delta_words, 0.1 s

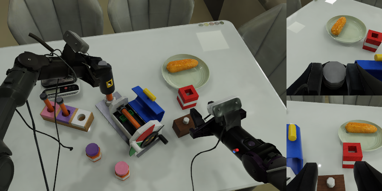R 168 561 349, -35 42 83, 92 0 39, 41. L -124 521 481, 69 50 53, 62 -2 -78, 26. Camera 743, 0 82 58, 100 0 0

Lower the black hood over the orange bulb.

R right 0 tipaway 0 open 1 L right 2 down 35 away 2 tipaway 0 close 26
